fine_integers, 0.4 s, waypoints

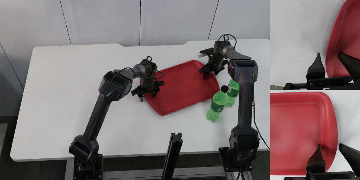R 474 -322 23, 6 3 -100, 32 -95 -1, 59. L 356 26 23, -1 0 -100, 32 -95 0, 60. Camera -469 153 1216, 59 -5 -81, -7 -100 0
47434,-32180,2315,-30815,-5133,-962,5856,35607,2635,2316,30979,5128,-160,5966

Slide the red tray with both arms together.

47403,-31999,2255,-30738,-5045,-955,1640,35498,2567,2008,30894,5072,-199,1564
